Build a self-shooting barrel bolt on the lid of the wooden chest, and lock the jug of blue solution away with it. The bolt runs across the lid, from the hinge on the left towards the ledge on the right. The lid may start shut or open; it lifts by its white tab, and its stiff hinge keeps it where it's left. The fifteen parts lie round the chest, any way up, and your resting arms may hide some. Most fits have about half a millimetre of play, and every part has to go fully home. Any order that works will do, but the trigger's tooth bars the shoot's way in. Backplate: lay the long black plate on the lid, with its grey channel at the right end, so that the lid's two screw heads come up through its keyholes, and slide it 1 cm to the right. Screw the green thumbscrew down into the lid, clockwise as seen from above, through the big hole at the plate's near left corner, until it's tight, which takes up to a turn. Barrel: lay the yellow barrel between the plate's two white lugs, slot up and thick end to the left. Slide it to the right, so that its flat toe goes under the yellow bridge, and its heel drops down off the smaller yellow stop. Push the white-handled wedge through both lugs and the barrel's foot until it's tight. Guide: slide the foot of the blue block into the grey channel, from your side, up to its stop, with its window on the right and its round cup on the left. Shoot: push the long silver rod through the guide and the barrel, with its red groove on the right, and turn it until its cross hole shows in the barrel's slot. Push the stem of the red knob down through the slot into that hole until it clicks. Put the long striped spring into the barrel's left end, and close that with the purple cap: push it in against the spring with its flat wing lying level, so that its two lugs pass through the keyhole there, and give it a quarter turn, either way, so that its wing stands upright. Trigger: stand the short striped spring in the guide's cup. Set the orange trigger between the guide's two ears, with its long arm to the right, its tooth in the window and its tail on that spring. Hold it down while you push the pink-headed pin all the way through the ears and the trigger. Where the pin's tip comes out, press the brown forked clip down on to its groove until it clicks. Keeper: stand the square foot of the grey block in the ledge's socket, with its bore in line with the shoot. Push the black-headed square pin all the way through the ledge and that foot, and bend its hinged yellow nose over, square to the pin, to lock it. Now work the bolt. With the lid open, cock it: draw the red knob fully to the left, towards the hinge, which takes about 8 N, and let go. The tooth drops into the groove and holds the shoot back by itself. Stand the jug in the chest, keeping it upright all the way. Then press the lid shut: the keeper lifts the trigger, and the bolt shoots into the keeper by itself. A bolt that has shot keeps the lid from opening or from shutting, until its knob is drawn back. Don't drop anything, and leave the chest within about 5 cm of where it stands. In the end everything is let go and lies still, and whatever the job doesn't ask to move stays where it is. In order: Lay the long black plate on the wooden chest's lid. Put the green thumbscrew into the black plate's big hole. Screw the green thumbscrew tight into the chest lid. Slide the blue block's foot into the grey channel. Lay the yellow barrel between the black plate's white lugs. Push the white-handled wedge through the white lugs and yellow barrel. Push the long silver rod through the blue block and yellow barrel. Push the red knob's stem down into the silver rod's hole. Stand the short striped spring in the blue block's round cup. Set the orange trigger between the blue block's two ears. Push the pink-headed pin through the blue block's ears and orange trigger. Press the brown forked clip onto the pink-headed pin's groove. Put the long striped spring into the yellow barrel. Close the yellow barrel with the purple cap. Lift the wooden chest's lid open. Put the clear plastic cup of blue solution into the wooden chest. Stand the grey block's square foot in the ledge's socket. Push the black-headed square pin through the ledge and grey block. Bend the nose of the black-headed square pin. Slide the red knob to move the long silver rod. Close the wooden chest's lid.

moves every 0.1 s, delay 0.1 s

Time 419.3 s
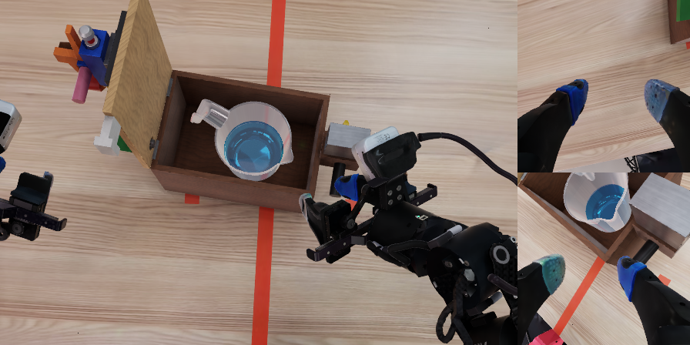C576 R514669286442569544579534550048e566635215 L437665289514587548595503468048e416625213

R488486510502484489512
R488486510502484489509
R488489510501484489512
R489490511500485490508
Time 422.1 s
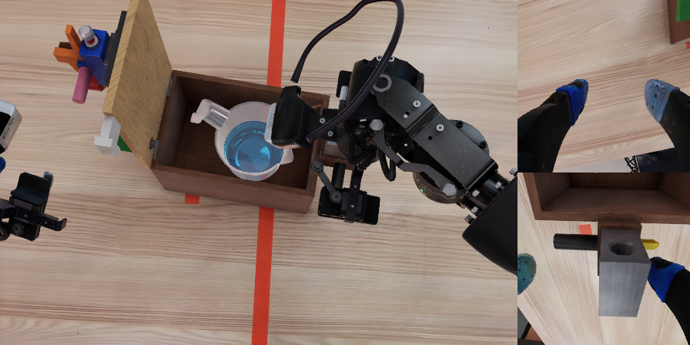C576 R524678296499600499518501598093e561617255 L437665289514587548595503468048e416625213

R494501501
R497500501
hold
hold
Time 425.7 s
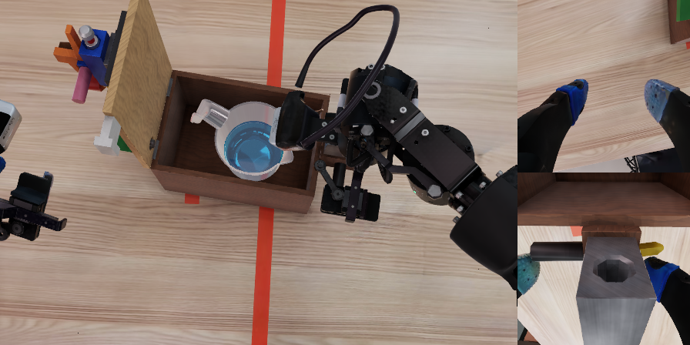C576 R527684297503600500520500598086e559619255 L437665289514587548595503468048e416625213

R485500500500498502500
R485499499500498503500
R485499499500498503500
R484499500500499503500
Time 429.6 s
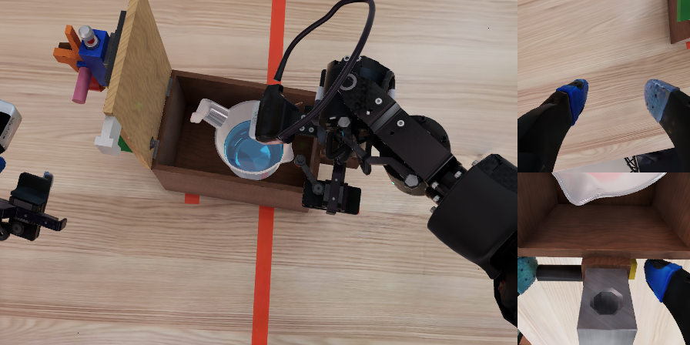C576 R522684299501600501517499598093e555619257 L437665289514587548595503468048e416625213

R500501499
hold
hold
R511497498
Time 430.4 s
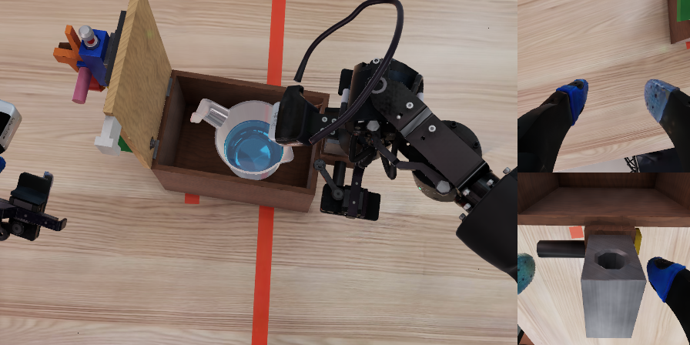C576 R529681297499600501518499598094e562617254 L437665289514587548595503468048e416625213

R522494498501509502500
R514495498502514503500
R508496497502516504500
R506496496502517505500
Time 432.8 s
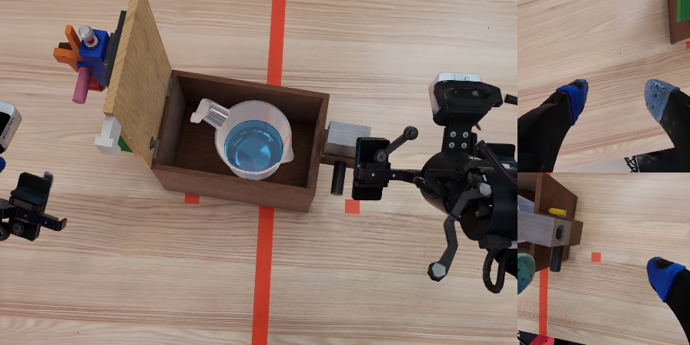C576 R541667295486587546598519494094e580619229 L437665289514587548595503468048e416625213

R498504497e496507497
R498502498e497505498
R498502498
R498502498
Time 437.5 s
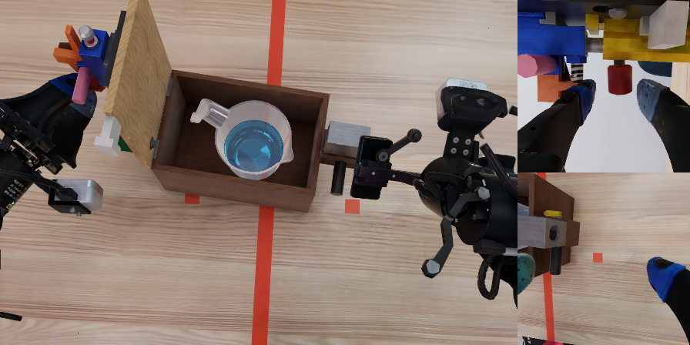C576 R540668294485588546597521492094e579621227 L455656313561504579501600494036e421630223

L505500507
L503500504
L502500502
hold
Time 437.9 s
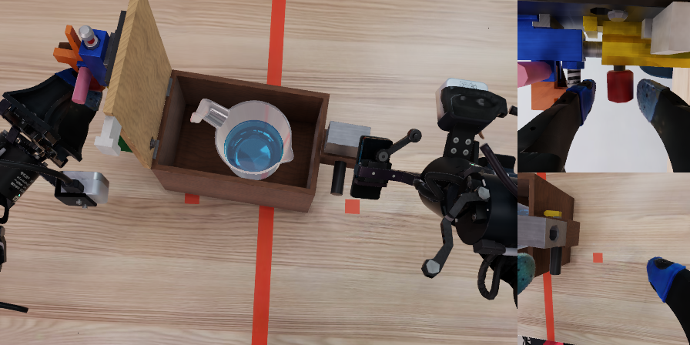C576 R540668294485588546597521492094e579621227 L456656315561504579501600494036e422631225

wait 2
L502504500
L502507499
L502510499
L501510499
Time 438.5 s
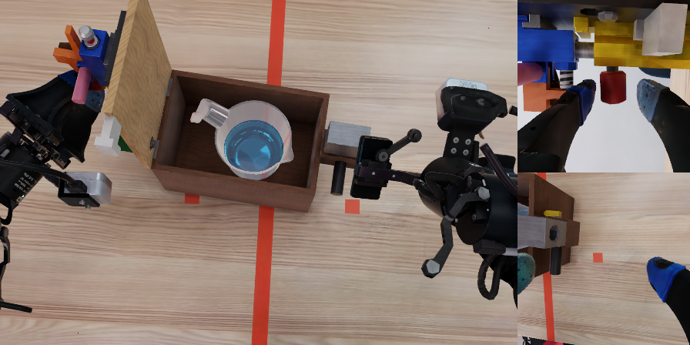C576 R540668294485588546597521492094e579621227 L456658315561504580501600494036e423632225

L501506500
L501509499
L501513497
L502513497
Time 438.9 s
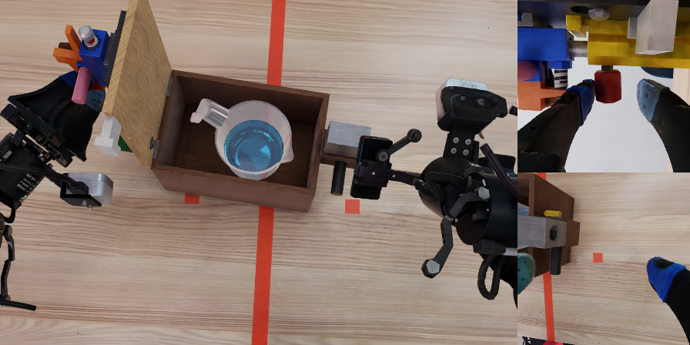C576 R540668294485588546597521492094e579621227 L456658315561500579502600498036e424633226

L502515497497501501500
L501518497497501501500
L501521496496501501500
L501521496496500501500e510508500
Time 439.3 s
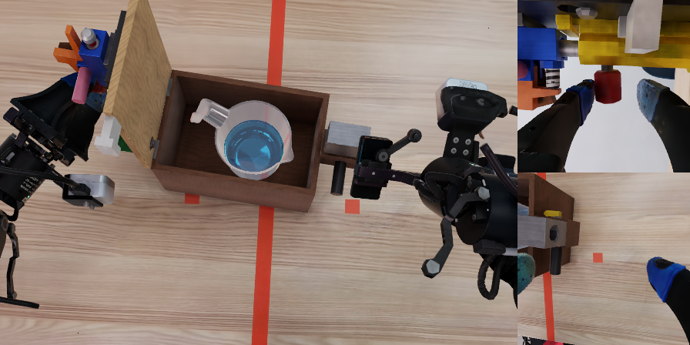C576 R540668294485588546597521492094e579621227 L456661315561499579503600499036e426634227

L501516496496500501500e509507498
L501516496496500500500
L501520495495500501500
L500518495495500501500
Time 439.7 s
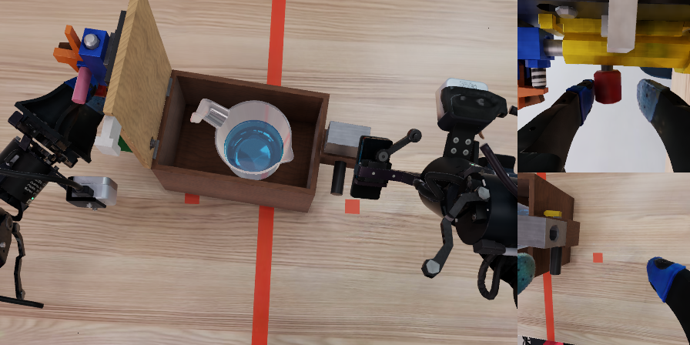C576 R540668294485588546597521492094e579621227 L456663315561499579503600499036e428636228

L500516495496501501500
L500517495496501501500
L500518495496500501500
L500520495495500501500
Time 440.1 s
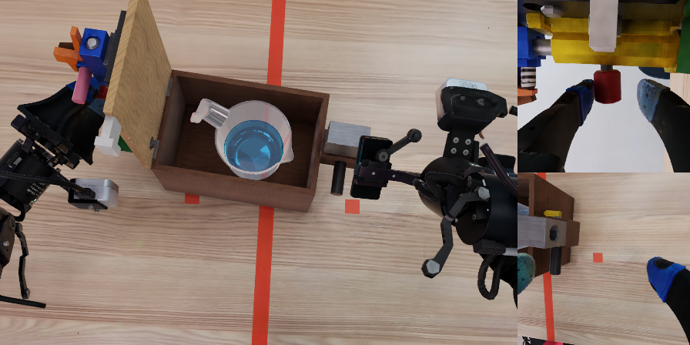C576 R540668294485588546597521492094e579621227 L456664316561497579503600502037e430637229

L500523494493500501500
L499525494492500502500e510506500
L500524493492500502500e508505498
L500524493491500501500
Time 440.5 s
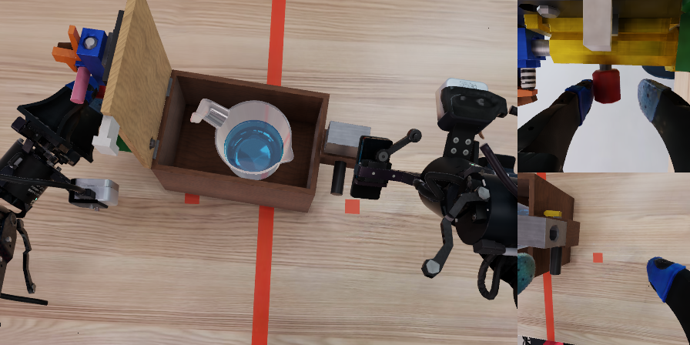C576 R540668294485588546597521492094e579621227 L456664316561495579503600504038e431637230

L501523492491500501500
L501523492491500502500
L502522492491501502500
L502522492491501502500
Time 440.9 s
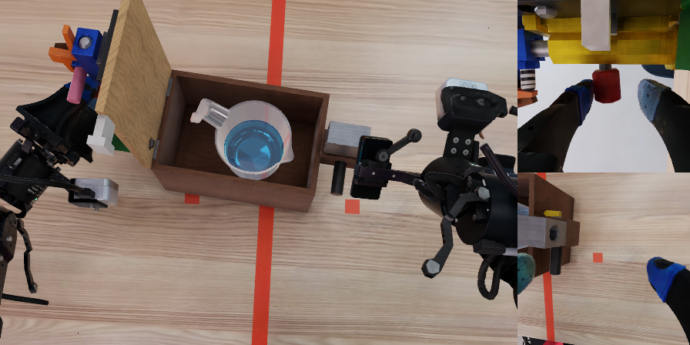C576 R540668294485588546597521492094e579621227 L455665316561495579504600504038e432638230

L502522492491501502500
L502522492491501502500
L502515493491500502500
L502507493491500502500
L503500492493501502500
L503492493496502502500
L500491493498502501500
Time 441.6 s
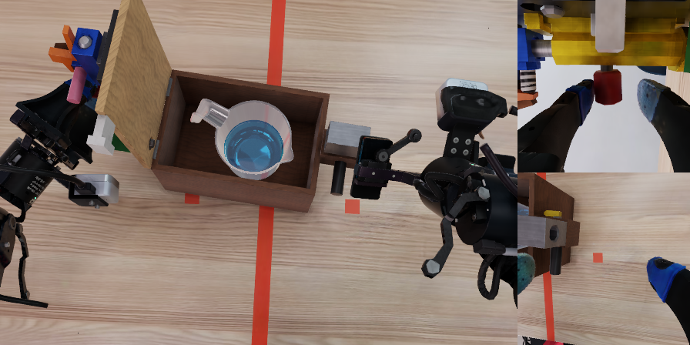C576 R540668294485588546597521492094e579621227 L456663316560503580502600495036e429637227

L497489493
L493494490
L492498488
L491502487
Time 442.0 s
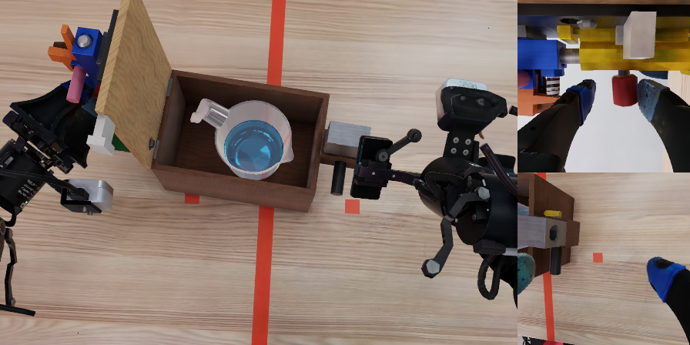C576 R540668294485588546597521492094e579621227 L455660313561503579502600495036e427635223

L492501489
L493501491
L494501492
L495500492
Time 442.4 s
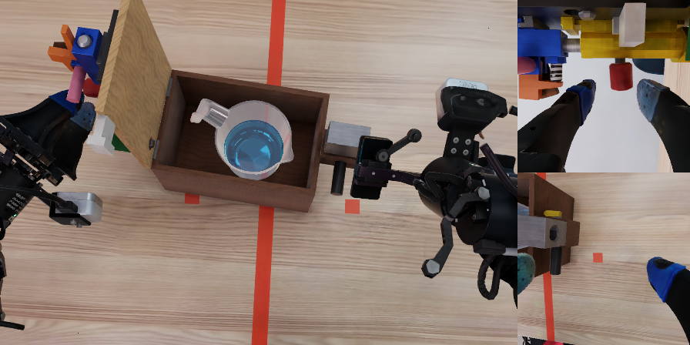C576 R540668294485588546597521492094e579621227 L453660310561503579502600494036e425634221

L494500492
L496501493
L497501496e503502496
L499500498e503503497
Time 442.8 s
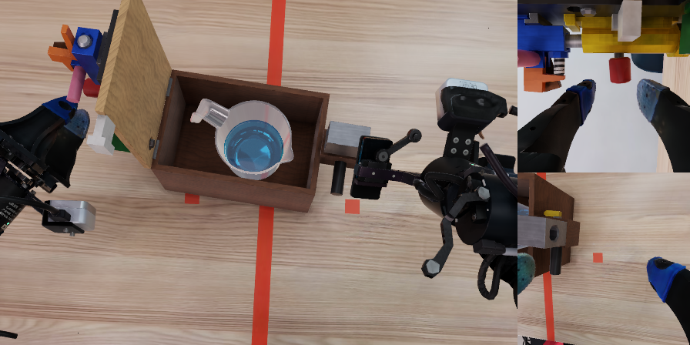C576 R540668294485588546597521492094e579621227 L451660308561503579501600495036e424634219

L500501498
L501502497
L500502498
hold
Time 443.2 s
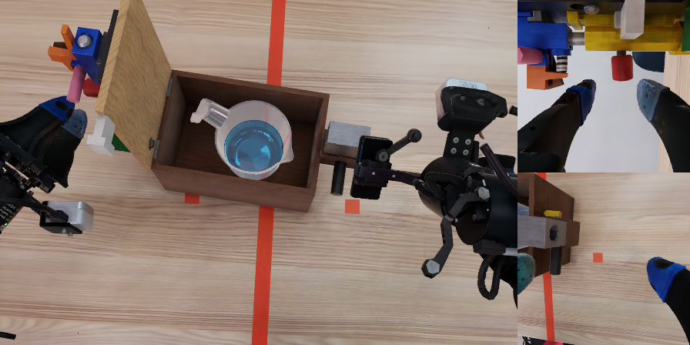C576 R540668294485588546597521492094e579621227 L451660308561503579502600495036e425634218

hold
hold
L501493491499507504500
L502485483499513507500
L498477481501515510484
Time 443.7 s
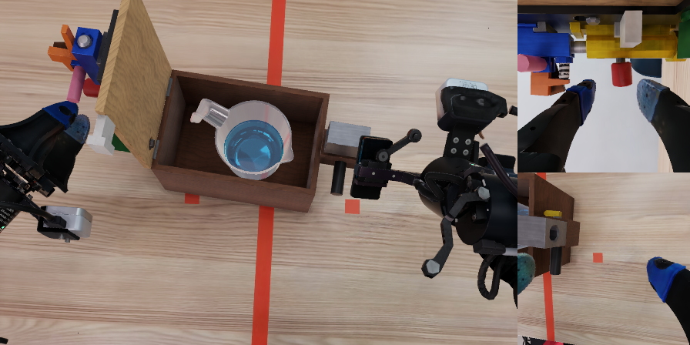C576 R540668294485588546597521492094e579621227 L452657304568506573497600494036e422632218

L498475481501516510484
L499475482501516510479
L499474484501516510486
L501474484501516510486
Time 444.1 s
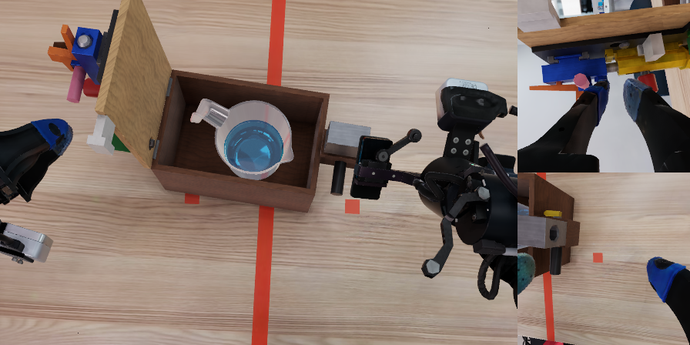C576 R540668294485588546597521492094e579621227 L453648297582515556484599498007e414623217

L501472484501515510494
L504474486501514509500
L506477489501513508500
L507487496501507505500
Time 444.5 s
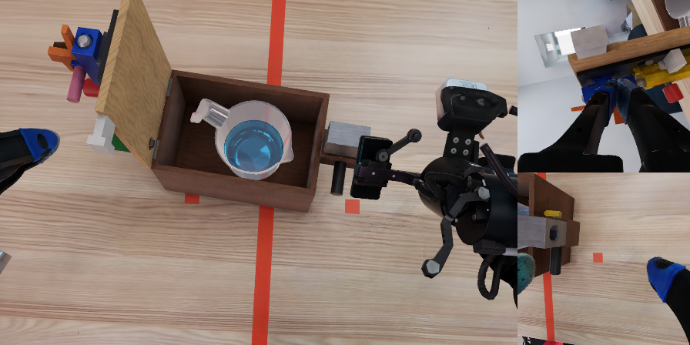C576 R540668294485588546597521492094e579621227 L454638291589524539473596502000e410615218

L506494502501502502500
L507498504
L507500504
L508499504501501501500
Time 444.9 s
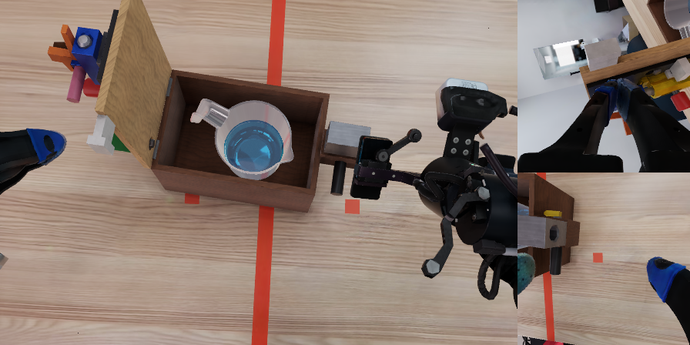C576 R540668294485588546597521492094e579621227 L457637291589526537471596503000e409614219

L508499504
L505498504
L503498502
L501499502
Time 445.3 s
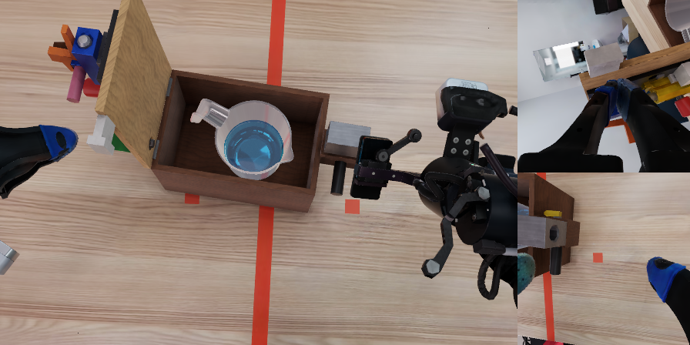C576 R540668294485588546597521492094e579621227 L459637292590526536471595504000e409615220

hold
hold
hold
L514498498
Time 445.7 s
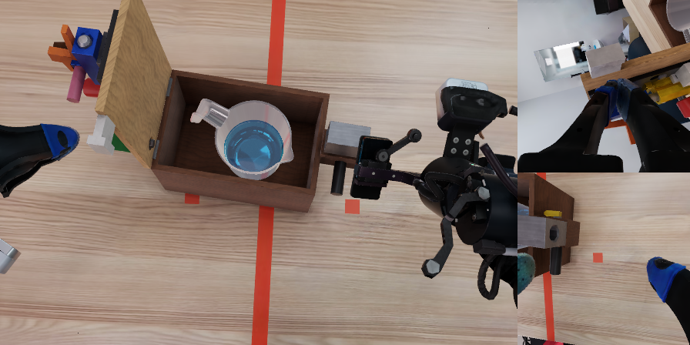C576 R540668294485588546597521492094e579621227 L459637292590526536471595504000e410615220

L529497495
L537497492
L541500488500504498500
L543503487500504498500
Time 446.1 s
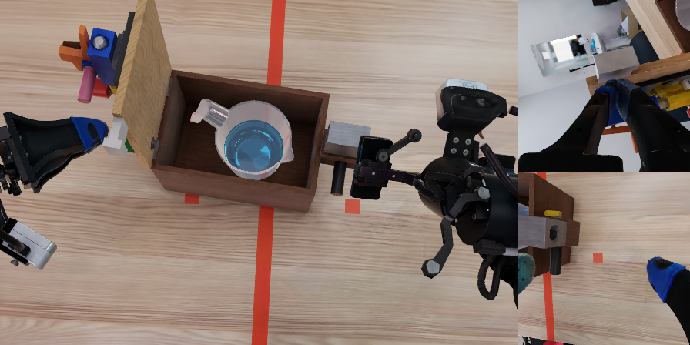C576 R540668294485588546597521492094e579621227 L468636293587527541469595504000e410616220

L543506487499504499500
L541508487499504498500
L540510488500504498500
L538514489499503498500
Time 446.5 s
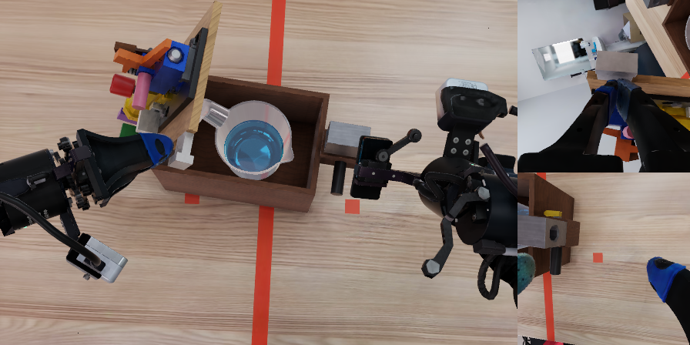C576 R540668294485588546597521492094e579621227 L484640290588526540469595505000e415623221

L537518489499503498500
L535520490499503498500
L533522490498503498500
L531525490498503499500
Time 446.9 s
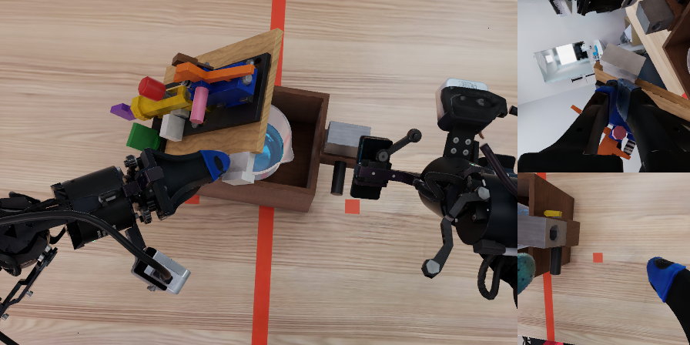C576 R540668294485588546597521492094e579621227 L496647288588526540470595505000e421630222

L529527490499503499500
L518517493
L513517495
L512520498
